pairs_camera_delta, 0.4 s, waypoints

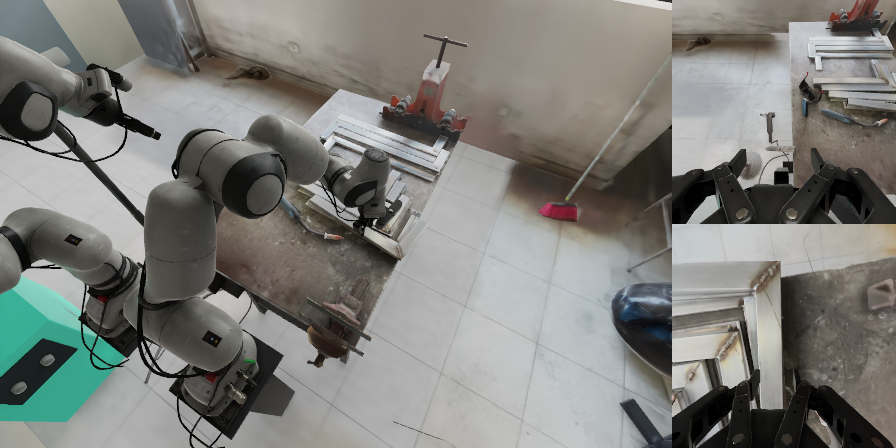R 109 17 1087, 0 59 81, -64 62 -45, 51. L -549 -268 862, 25 13 96, 87 40 -28, 89. Camera 971, 0 -56 -83

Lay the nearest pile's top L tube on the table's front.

R: position x=+5 y=+6 z=+23 rotation rx=+1.5 ry=-0.4 rz=-1.0 grip=+1
